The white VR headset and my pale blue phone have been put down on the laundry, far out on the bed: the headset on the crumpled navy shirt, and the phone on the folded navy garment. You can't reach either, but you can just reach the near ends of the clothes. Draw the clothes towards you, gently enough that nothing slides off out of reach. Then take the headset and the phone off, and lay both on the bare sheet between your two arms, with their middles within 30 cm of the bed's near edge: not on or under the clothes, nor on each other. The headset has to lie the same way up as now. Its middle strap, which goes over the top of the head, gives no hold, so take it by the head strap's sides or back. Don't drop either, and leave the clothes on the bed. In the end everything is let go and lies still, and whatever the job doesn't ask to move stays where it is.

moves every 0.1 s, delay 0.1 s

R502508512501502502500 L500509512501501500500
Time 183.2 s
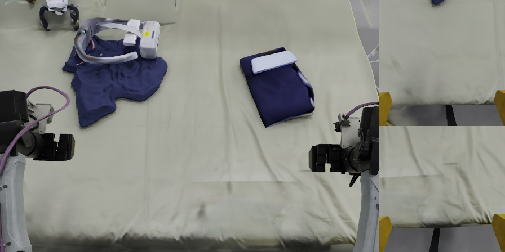C557 R597706358502588548600500496095 L417706364495588547600504503095

R504516524501504505500 L500518524502502500500
R506530543502507509500 L500532544504503500490
R507539558503509512500 L499540561506505500490
R509543568505511514500 L500544574509506500488
R511541574508513515500 L501544580512507500493
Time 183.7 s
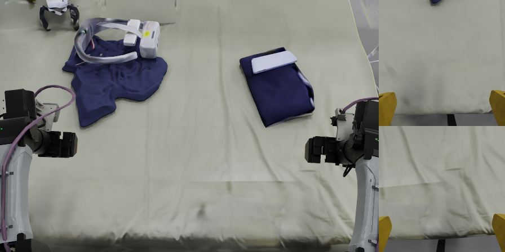C557 R599717369498589546599506491095 L416718374496589545600504501084

R511538576509514515500 L502541583514507499490
R511537577510514516500 L502539584515507499493
R510538577510514516495 L502539584515508499489
R511537577510514516495 L503540583515508499493
R511533576510514516500 L504539581514508499490
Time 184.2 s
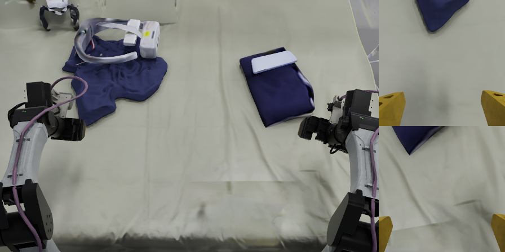C557 R603738395491586549594524476092 L416740401500587550600503495068

R512527577511514515500 L505534581515508500493
R511519567511512513500 L504521574516507500493
R509514556510510511500 L504513564515506500500
R506504535508507508500 L504500544512505500500
R504495521506504505500 L504493529510504500500
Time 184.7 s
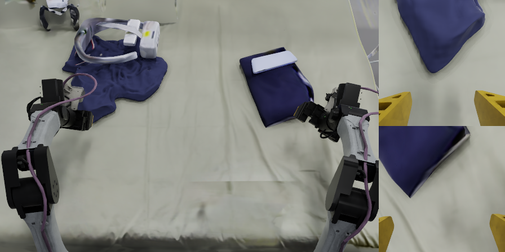C557 R606754418486581556585539465090 L416758423504583556599503489057

R503491511505502503500 L505489518508503499500
R503491508504501502500 L505490514506503499500
R503494506503501502500 L505491512505503499500
R502495505 L505492511505502499500
R502495505 L504494510504502500500
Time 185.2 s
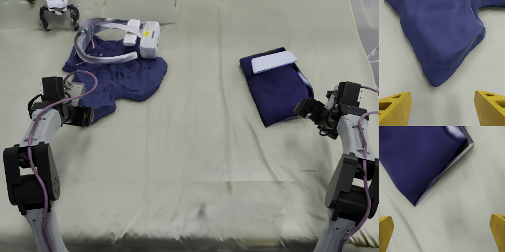C557 R606753421485579559583542464090 L416756427505580560599503487057

R501497504 L503498506
L502500503
R500503500 L500502501
R500504499 L499502499
R500503499 L499502499
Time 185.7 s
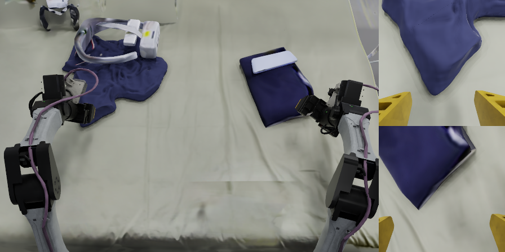C557 R607752423485578561583544465090 L417755430506578562599503486057

hold
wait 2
R499505504498505504500 L498505502
R497509510497510508500 L497508504
R496514515496516512500 L496512508
R493515518495519514500 L495513510500501500500
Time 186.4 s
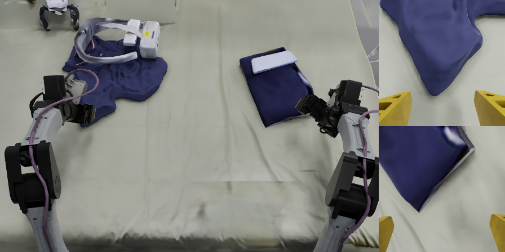C557 R607754424485578560579547459090 L417757430506579561599503486057

R493514519496520515500 L495513513
R491512521496521515500 L495513513
R491512521496521515500 L494513513502501500500
R492512521496522515500 L494512512
R492513521496522515500 L494510511
